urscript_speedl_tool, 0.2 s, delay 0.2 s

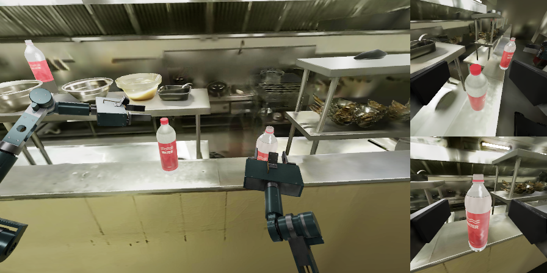R 214 390 529, 23 0 97, 97 0 -23, 80. L -227 296 663, 86 26 44, 46 1 -89, 80. Base. Head 0 31. Camera 615, 0 52 86, 100 1 0

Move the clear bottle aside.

speedl(in_tool([-0.005, -0.004, 0.084, -0.01, -0.05, 0.02]), a=5) # right
rq_move(0) # right
speedl(in_tool([0.001, 0.001, 0.001, 0.00, 0.00, 0.00]), a=5) # left
rq_move(0) # left
set_base([0.000, 0.000, 0.00])
set_head([0.00, 0.00])
